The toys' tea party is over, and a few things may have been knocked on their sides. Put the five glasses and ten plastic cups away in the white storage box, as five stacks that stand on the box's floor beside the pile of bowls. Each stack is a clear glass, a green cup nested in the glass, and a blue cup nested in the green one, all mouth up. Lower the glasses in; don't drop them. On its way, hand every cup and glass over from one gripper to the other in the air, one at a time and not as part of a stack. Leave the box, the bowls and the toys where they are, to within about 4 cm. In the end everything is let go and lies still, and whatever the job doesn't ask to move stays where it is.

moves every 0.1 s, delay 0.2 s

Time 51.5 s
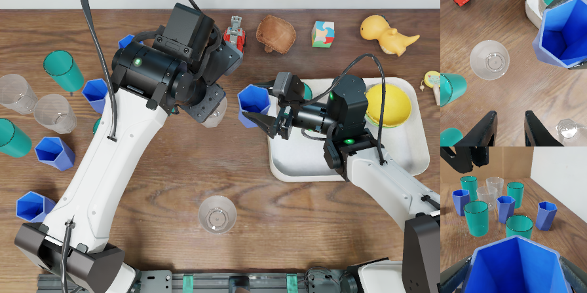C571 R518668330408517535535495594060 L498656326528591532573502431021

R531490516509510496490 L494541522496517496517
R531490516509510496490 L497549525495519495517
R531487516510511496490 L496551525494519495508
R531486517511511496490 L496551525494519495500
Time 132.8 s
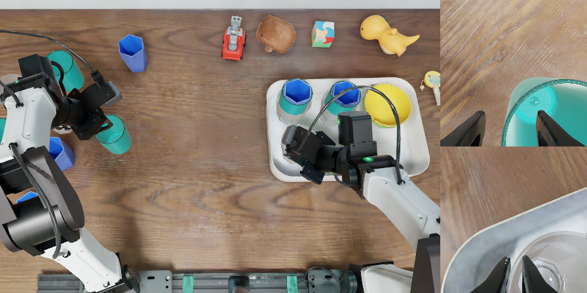C571 R543706314439572534540492591011 L436705334533591524563498422038

L499499501500498499485
L499499500500498499495
R500501501501500500515 L499499500500499500495
R500501500500500500515 L500499500500499500495
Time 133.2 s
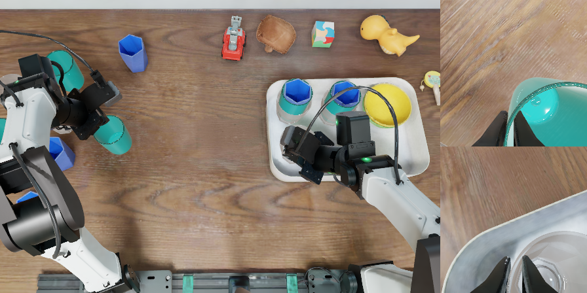C571 R542706314440572533540491591011 L436705334533591524563497423007

R500501499500500500512 L499487500
R500502498 L498474500
R508488495 L497452503
R516473492 L495432510505500502495
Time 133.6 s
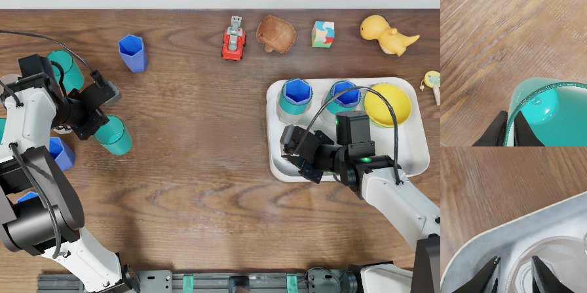C571 R542706314440572535540489591024 L437705333534591522564494424007

R519451494 L495419512508500503495
R519432503508501502500 L495415510508500503495
R511446507509500502500 L496437508509500503495
R505466509509499502500 L496462508509500503495
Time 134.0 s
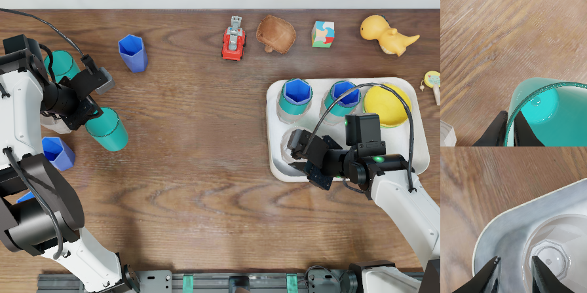C571 R546700308441576528540496592024 L437688333536592518564490424007

R502485506505499502500 L499483503505500502495
R503489504 L499485501504500501495
R503490504 L499485501504500501495
R503490504 L499485502504500502495
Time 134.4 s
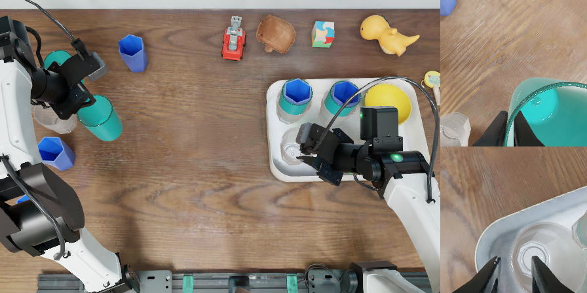C571 R548692309440574532538491592024 L436679335534591521564493424007

R501490504 L499486502504501501495
R500492503 L499488501503500501495
R500495502 L500491500
R501497501 L500494499
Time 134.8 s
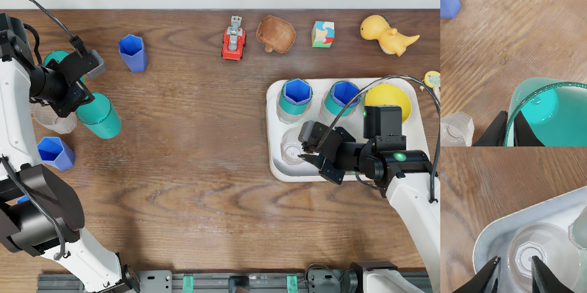C571 R548691310440573533539491592024 L436677335534591523564495424007

L500497499
hold
hold
hold
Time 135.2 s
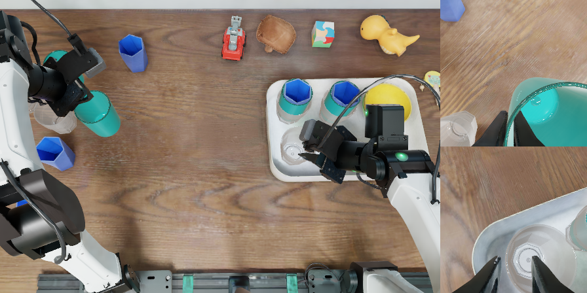C571 R548689310439572534539490591024 L436675335533591525564497424007

hold
R486493501501501502500 L510498498500499499495
R473486501503502504500 L521496497500498497495
R465482501504503506500 L528495495499497496495
R463484499501505507500 L535496495498496495495
R464488498498507507500 L536499495497495494495
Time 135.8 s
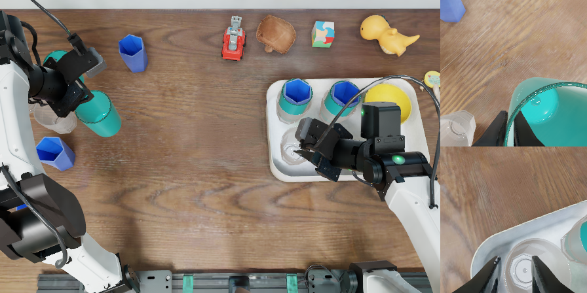C571 R544685312437568537538485591024 L438673334533591526565498424007

R467492497497508507500 L533501495497494494495
R467492498497508507500 L533500494497494494495
R467492499497509507500 L533499494497494494495
R469494499497509506500 L533500494497494494495
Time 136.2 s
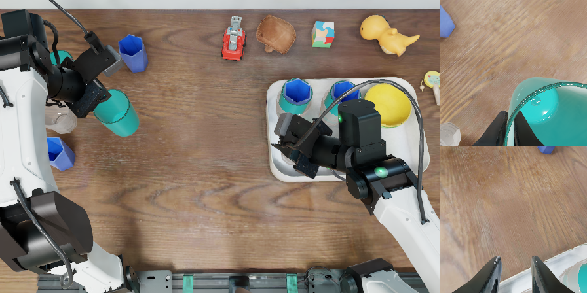C571 R530676312431559542540482590024 L448670333535589527568496427007

R469492501498509507540 L533500494497494494495
R468490502499509507540 L533500493496494494495
R468490503499509507540 L532501494496494494495
R467489505499509507529 L532501494496494494495
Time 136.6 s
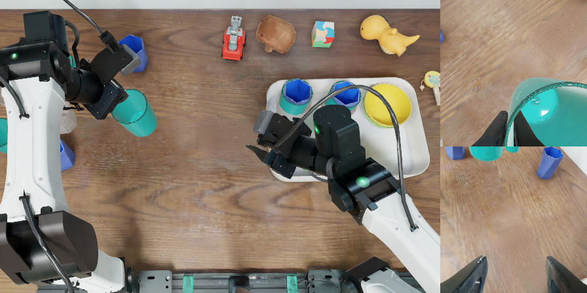C571 R518670311427551546543482588054 L457668332538588529571493430007

R467488508500510507518 L532501494496494494495
R468489508500509506500 L531501494496494495495
R479495507498508504500 L522503495496495496495
R482497507498508503500 L518505495496495497495
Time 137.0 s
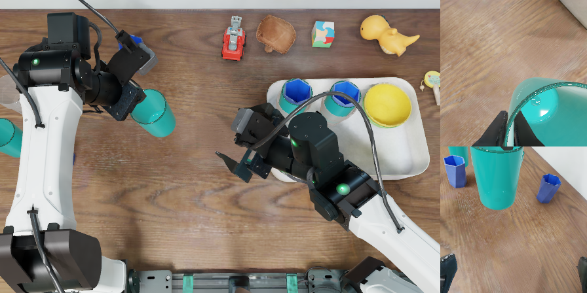C571 R507664311424543550547483587092 L467665330540586531573490433007

R483497507499507503500 L516506496496496497495
R481496506500506503500 L517506496496497497495
R484498505500506503500 L514506497497497498495
R487499505500506502500 L512506497497497498495
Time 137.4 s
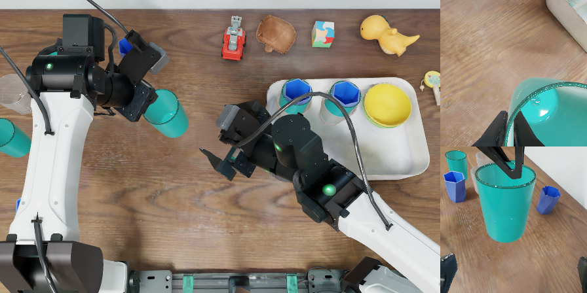C571 R500660312424539552550484585092 L472664329542585531575486435007

R488500505499505502500 L511507497497498499495
R489500505499505502500 L510507497497498499495
R489501504499504502500 L509507497
R488501503499504502500 L509507497
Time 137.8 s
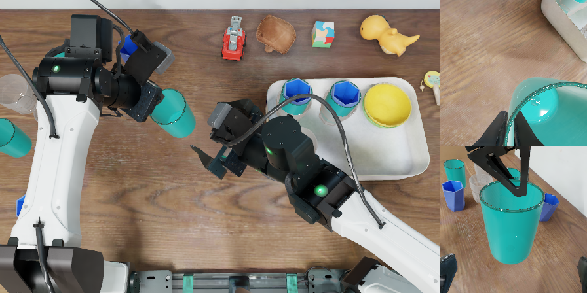C571 R497658312424536554552484584092 L475663329543584532576484437007

R489502503499504501500 L508507498
R492503503499504501500 L506508499
R494504504499504501500 L504509499
R495505504499503500500 L503509500
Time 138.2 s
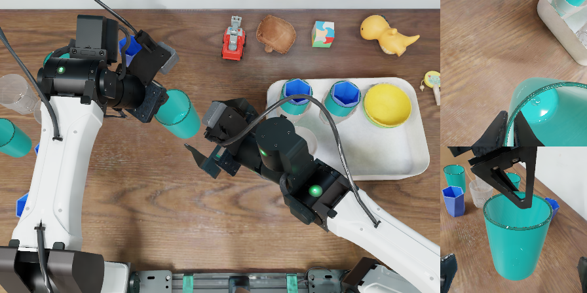C571 R495657312424535555553485583092 L478662328544584531576483438007

R495506503499503500500 L503509499
R495506503 L502509499
R495506502 L501508499
R497506502 L501505500
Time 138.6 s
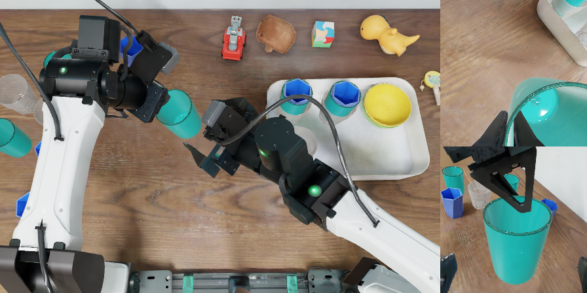C571 R494656312424534556554485583092 L478663328544584531577483438007

R499503502 L500503500
hold
hold
hold
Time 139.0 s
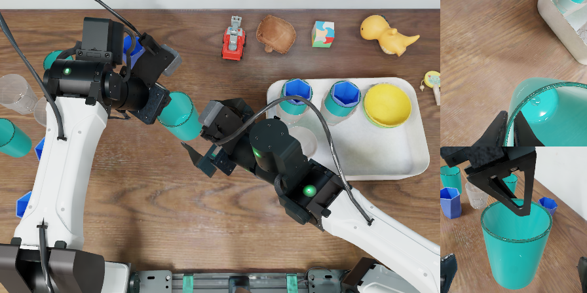C571 R493658313426535557556485582092 L478664328543585530577483438007

hold
R490504506500499502500
R480507513501499504500
R475512516500499503500
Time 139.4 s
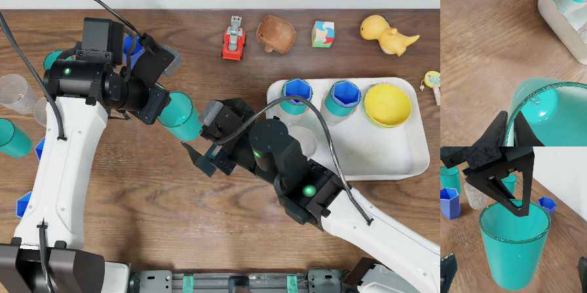C571 R493657314426534558557485581092 L478665328543585530577483438007

R476513515499499502500
R477508516
R477506516
R485504510
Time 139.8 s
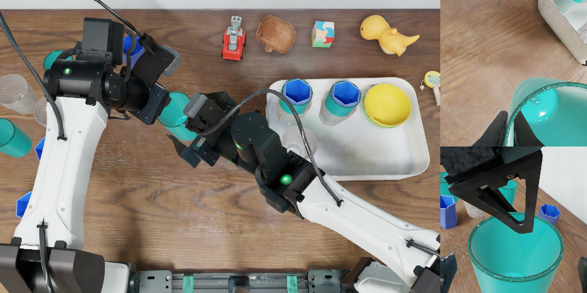C571 R485661319424531558557487581092 L478665328543585530577483438007

R493502504
R499498501
R499496501
R500497501
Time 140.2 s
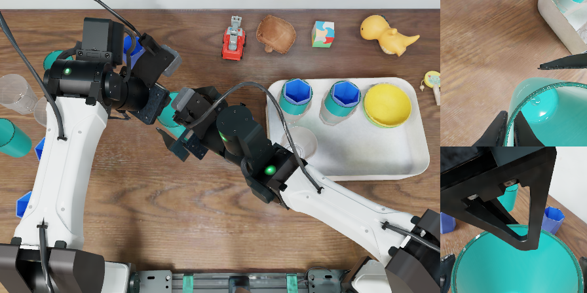C571 R481663322424531557556487582092 L478665328543585530577483438007

R500498501
R500499500500500500469
R500499500500500500469
R500499500500500500485
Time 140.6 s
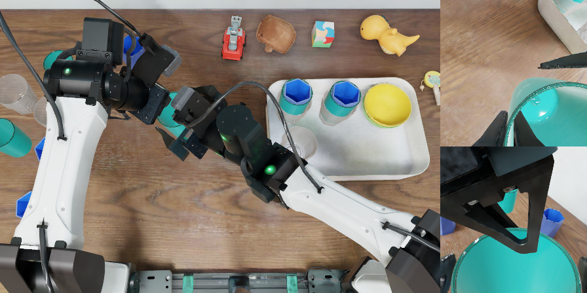C571 R480663322424530557556487582084 L478665328543585530577483438007

R500499501500500500489
R500500500500500500489
R500499500500500500489
L500500500500499500517
L499500500500499500517
L499500500500499500512
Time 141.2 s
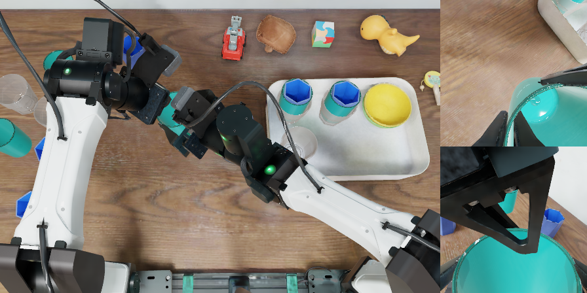C571 R480663322424530557556487582073 L478665328543585530577483438008

L498499500
R515503501500501501490 L493491500500498500500
R530504502499502502490 L487482501500497500500
R538506500 L484476502501496500500
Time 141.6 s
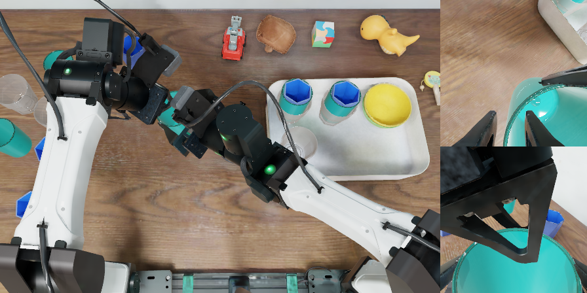C571 R480662322424530557556487582073 L478665328543585530577483439022

R547502500499502503490 L480482518503493501500
R548498498501501505490 L477497527501490503500
R541499494501499505490 L478506528499490503500
R537502493500498504490 L477513532498487504500
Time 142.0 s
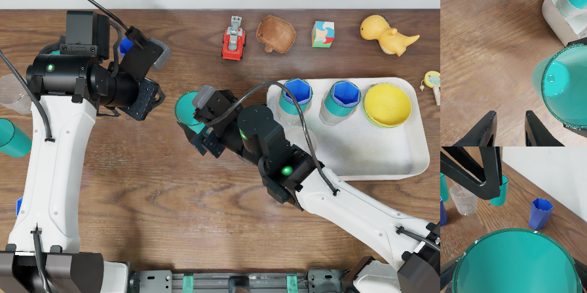C571 R489665324426531560559489580073 L475659328542585532579483442022

R536504492499498504490 L475513536499486504500
R538503492499498504490 L473515539499484504500
R527502492500498503490 L478511529499487504500
R527502491500497503490 L478512528499487504516
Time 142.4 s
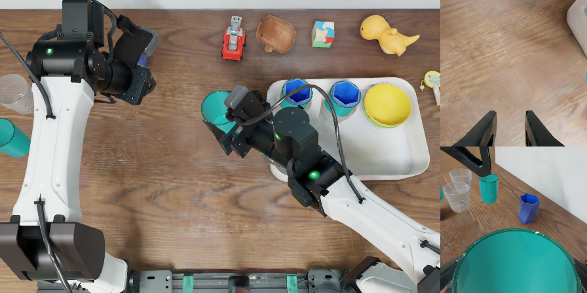C571 R504666325426528562562491578073 L468664338536587535586484452022

R530504491500497503490 L477511532500486504516
R538505492500498503490 L473515539500484504509
R526503491501498503490 L477513529499487504500
R525503490501497503490 L477513528499486504500
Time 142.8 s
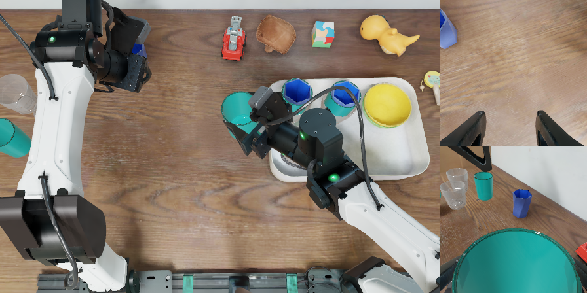C571 R513666325426527562563494577073 L463669347529588538592486463037

R528505490500497503490 L476511532500485504500
R536506491500498503490 L472515538500483504500
R525504490501497502490 L476514529499486504500
R523504488501496502490 L476515528498486504500
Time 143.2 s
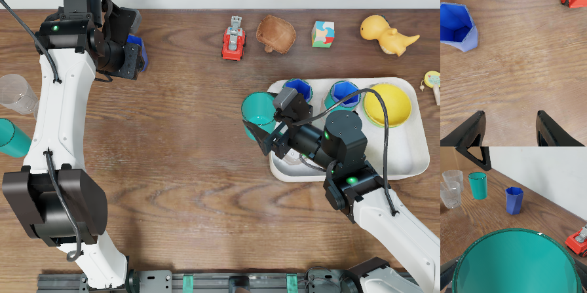C571 R523667325427525564565497576073 L458674356521589540596488474038

R527505488501496502490 L474512533500485504500
R534507489501497502490 L471515538500484505500
R523506489502496501490 L475515527499487504500
R520507487502495501490 L475516527498486504500
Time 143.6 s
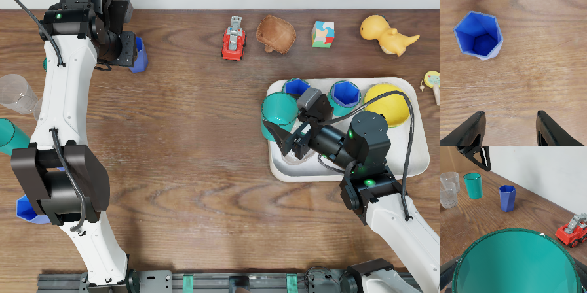C571 R533667325427523565566500575073 L452679365514590541599491486038

R523508487502496502490 L474514530499485504500
R527508488502497502490 L473516533499484505500
R517507487502496501490 L477516521498487504500
R511508487502495501490 L480516517499489504500
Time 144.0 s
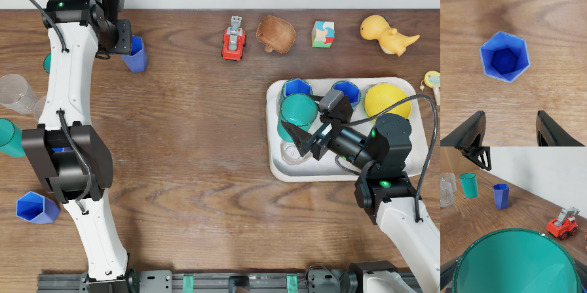C571 R542669325427521565567502574073 L447684374507591541600493498038

R508511488502495500490 L482514515500491503500
R509513489501496500490 L483513515500492503500
R507515490500497500490 L484515513499493503500
R505518490 L486515510499494503500
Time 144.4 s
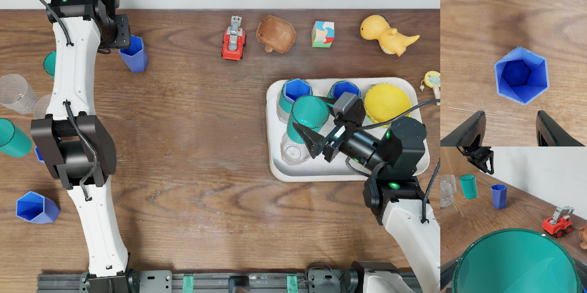C571 R547669324426519565566502575073 L443689380502591541600495507038

R502519491 L489513507499495502500
R501519491 L490512506500496502500
R501518492 L490511506500497502500
R502518492 L490514505499497502500
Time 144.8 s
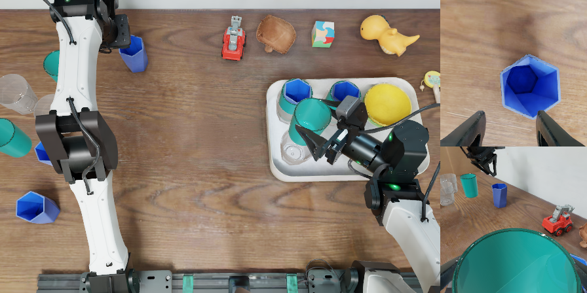C571 R548671324426518565566502575073 L442692382500592540599496510038

R502518492 L491518503498497502500
R502516492 L491517503498497502500
R501513492 L491515501497497502500
R501511492 L491515500497497502500
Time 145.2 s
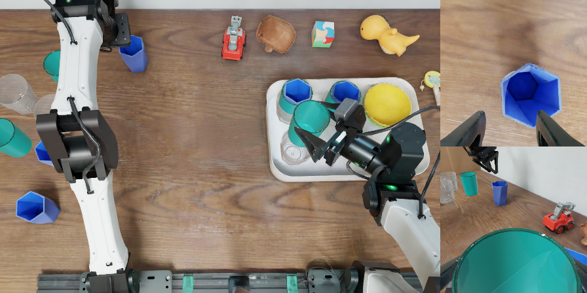C571 R548673324426518564566502575073 L442693384499591542599496510038

R502510492 L491514500497498502500
R502510492 L492511500498498502500
R501510492 L492511500498498501500
R500507494 L493509500498498501500
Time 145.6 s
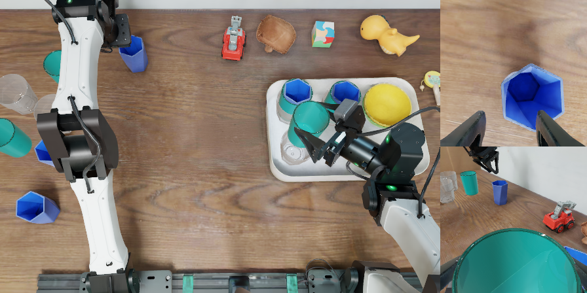C571 R548674323426518564566502575073 L441694384499591541599496511038

R500503497 L495507500
R501501498 L498501501
L500496501
L500495501
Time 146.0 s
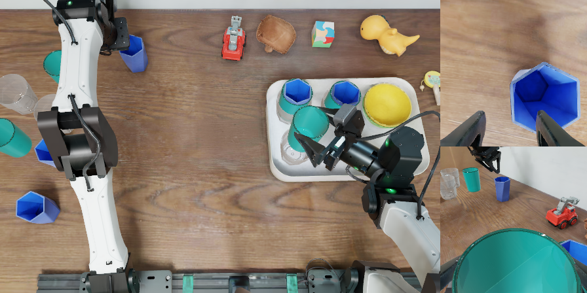C571 R548676322425519563565502576073 L439698383497592539599498512038

L501496501
L501496501
L501496501
L501496501
L500497501
L501498500
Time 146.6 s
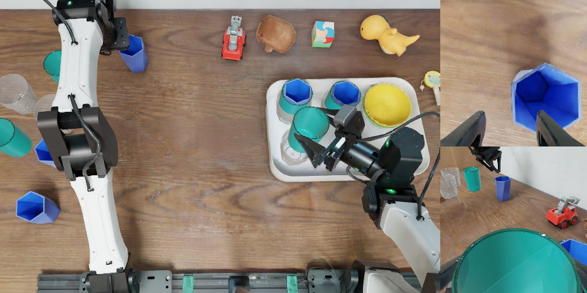C571 R548677321425519563564502576073 L439697384497592539599498513038

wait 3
R499515501 L503508501500499500500
R499530501 L506517502500497500500
R499533501497500501490 L506519501
R498539499495500501490 L504523497497498500500
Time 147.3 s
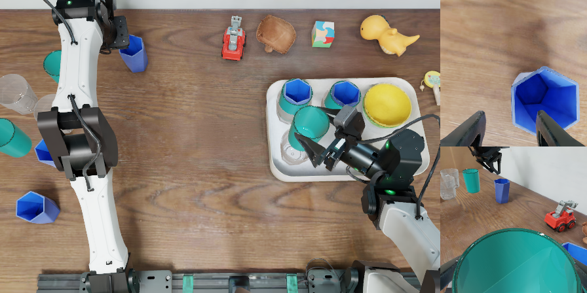C571 R548677322425516564564499576073 L439697385497591541599497513038

R497537500497499501490 L505522501
R497542499495499501490 L505526502
R497543497494500502490 L505530503497500500500
R497528497495500501490 L505530500496500500500
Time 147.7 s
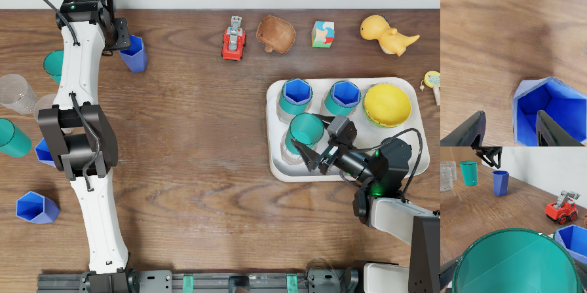C571 R548688322425516564564498577073 L438700386496590543599497516038

R497517498494500501490 L505525498496500500500
R498505500497500501490 L505518497496500500500
R498504501 L506516497496501500500
R498504501497500501490 L506515497497501500500
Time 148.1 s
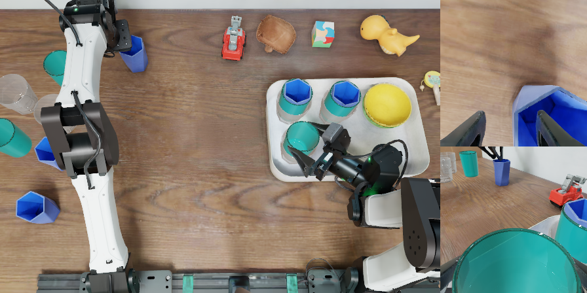C571 R548696321424517563564500577073 L438704387495590543598497517038

R497504500497500501490 L506513497497501501500
R498503501498500501516 L505510497
R499503501498500501516 L504509497
R499502501499500501511 L502509497498500500463
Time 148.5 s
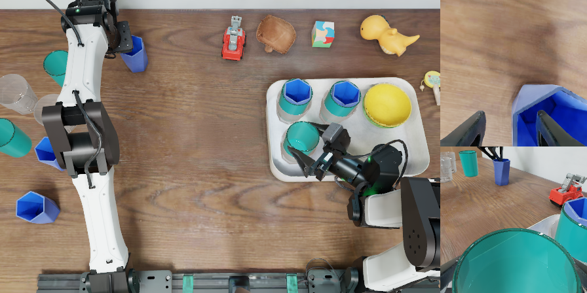C571 R548697321425517563564500577074 L439705387495591541599497517038

L500506498499500500463
R505490498 L499502499500500500485
R512480494500501500500
R514466491503500499500
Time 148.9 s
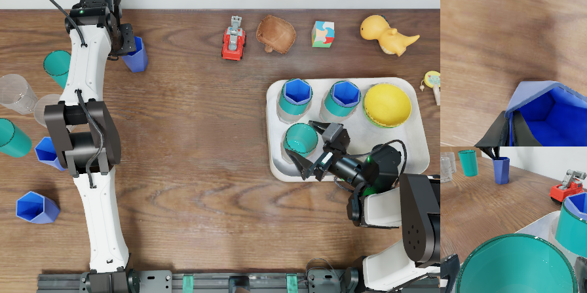C571 R548698321425518563565503576087 L440707387495591540599498516005

R516458491507499499500
R514458490508498498500 L500483499503500500496
R513457490509498498500 L500464499506500500496
R508465494510497498500 L500450499509500501496
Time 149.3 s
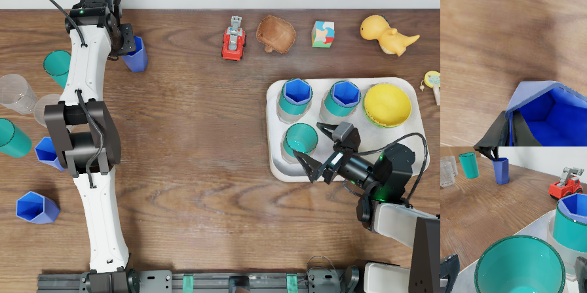C571 R552691318426521563566510574087 L440707387495591540599498516005

R504476498510497498500 L500437500511500501496
R502488500506498498500 L500427502514500501496
R503492500504499498500 L500432503513500501496
R503492500505499498500 L500436503513500501496
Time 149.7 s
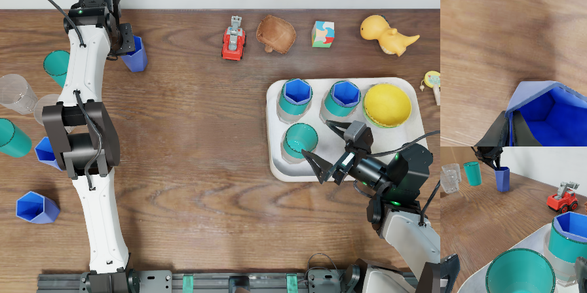C571 R554684316425519563565506576087 L440704386495591541599498516005

R503490501506499498500 L500442502512500501496
R502491501505499498500 L500444502511500501496
R501494501503499499500 L500443501511500500496
R501497500 L500444502512500500496
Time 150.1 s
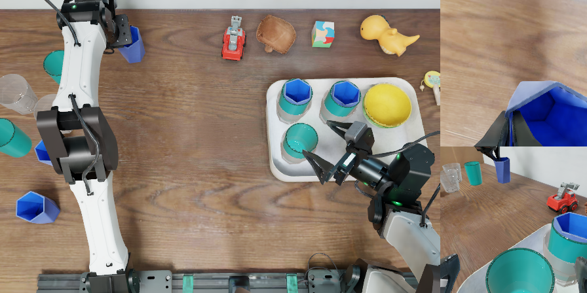C571 R555683316425518563565505576087 L440696386494588546599498516005

L500443503512500500496
L500443503512500501496
L500444503512500501496
L500444503512500500496
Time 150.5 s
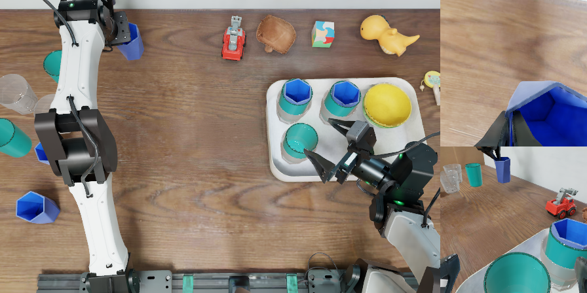C571 R555682316424517563564502577087 L440693386494588548599498516005

L500442503513500501496
L501444503512500501496
L501446503512500500496
L500450503511500500496
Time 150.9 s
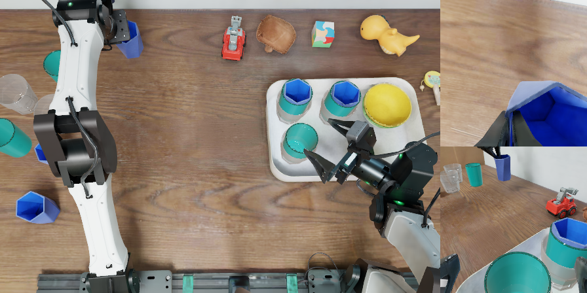C571 R555682316424518563564502577087 L440691386494587549599498516005

L501452503511500500496
L501452503511501500496
L501452502511501500496
L500456502510500500496
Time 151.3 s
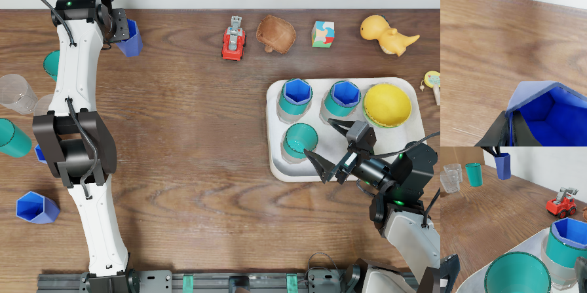C571 R555682316424518563564502577087 L440689386494586550599498517005

L500468502507500501496
L500486502503500500496
hold
L500509499
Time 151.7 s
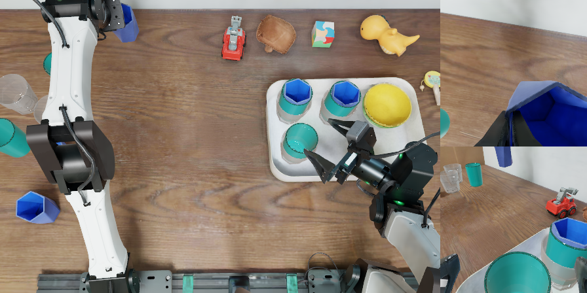C571 R555682316424518563564502577087 L439676387493581559599497516005

L500509499
L500509499
L500508500
L500508500
L500507501
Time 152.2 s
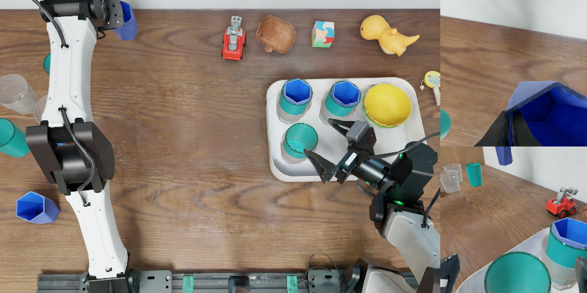C571 R555682316424518563564502577087 L440675387493581559599497516005

L500506501
L500506501
L500506501
R486495501501497500500 L508503488498506500496
R471491502501493499500 L515499475498511501496
R461487502501490499500 L522494463497515502496
R472490502500494500500 L519479472501513502497
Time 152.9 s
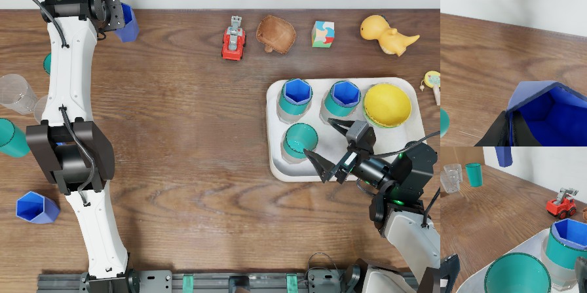C571 R555681316424518563564502577087 L440677387494581558599496516005

R474492502499495500500 L522467473505515502496
R469492502498495500500 L523470468504516502496
R462488503499492500500 L526477459501519502497
R472493503499495500500 L521480469502516502496
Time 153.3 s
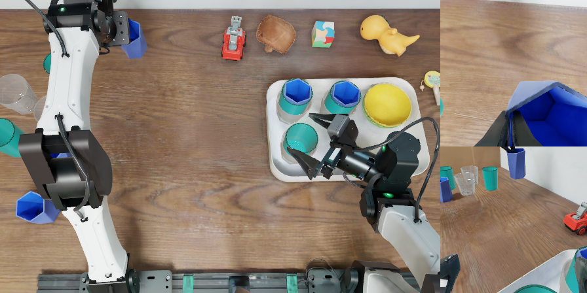C571 R543677316418517554555499584087 L445678377500584554600497504005

R472496504498495500500 L522481467502516502496
R468498503496494500500 L523483463501517502496
R462495503497492500500 L527483457500519502497
R472497503497495499500 L522482466501516502497
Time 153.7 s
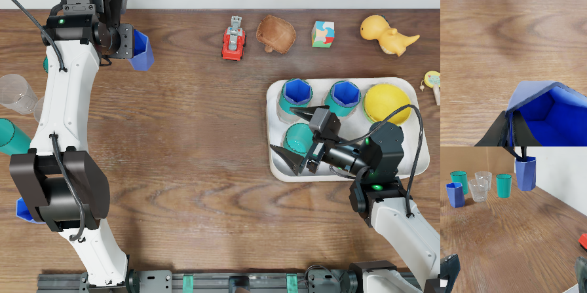C571 R533672317413516547547496588087 L451675367507585552600498490005

R471498503496495499500 L522483466501516502497
R467497503497494499500 L523486462501517502496
R460495503498492499500 L526487455500519502497
R470499503497495499500 L521486465501516501497
